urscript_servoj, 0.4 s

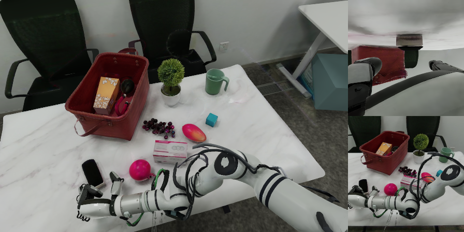R joints -117 90 -43 56 -81 -37 86, 504 335 61, 93 -9 -37, 10 100 1, 89, tips 8 32 158, 4 147 168, -5 87 92, -23 87 84, -42 90 82. Camera 158 229 764, 49 -33 -81, -57 -82 -1
servoj([-2.0364, 1.5685, -0.7460, 0.9808, -1.4221, -0.6407, 1.4989])
rq_move(15)
set_thumb([0.008, 0.032, 0.158])
set_index([0.004, 0.147, 0.168])
set_middle([-0.005, 0.087, 0.092])
set_ring([-0.023, 0.087, 0.084])
set_little([-0.042, 0.090, 0.082])

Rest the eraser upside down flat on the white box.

servoj([-2.1230, 1.6648, -0.8310, 0.7275, -1.5465, -0.6634, 1.6896])
rq_move(52)
set_thumb([0.006, 0.037, 0.159])
set_index([0.003, 0.142, 0.168])
